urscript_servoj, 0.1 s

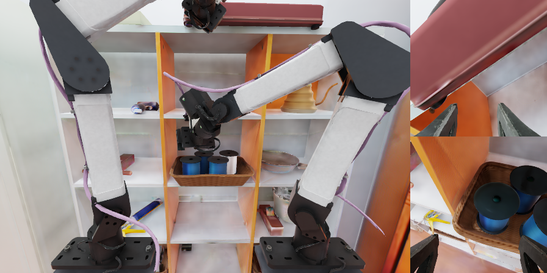R joints 59 77 49 -11 30 25, 266 57 504, 77 32 -55, 35 -94 -6, 69. L joints -60 88 126 -45 -60 31, 290 15 890, 100 1 -6, -3 -80 -61, 33. Camera -299 13 676, 97 -1 -24, -1 -100 1
servoj([1.0268, 1.3428, 0.8516, -0.1882, 0.5180, 0.4449]) # right
rq_move(59) # right
servoj([-1.0412, 1.5345, 2.2028, -0.7852, -1.0459, 0.5480]) # left
rq_move(160) # left

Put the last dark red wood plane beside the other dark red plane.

servoj([0.9573, 1.2448, 0.7216, -0.1638, 0.4357, 0.4657]) # right
rq_move(51) # right
